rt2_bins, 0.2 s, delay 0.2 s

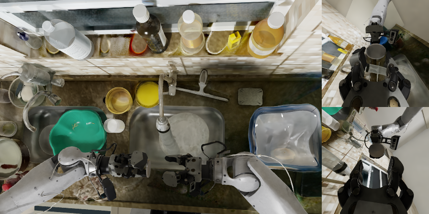R 343 -54 335, 0 100 -1, -71 0 71, 73. L 341 9 332, -1 -100 0, -71 1 -70, 52. Camera 450 -194 1290, 9 16 -98, 3 -99 -16

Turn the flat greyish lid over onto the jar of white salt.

0 128 128 128 128 128 128 101 128 128 129 128 128 128 148
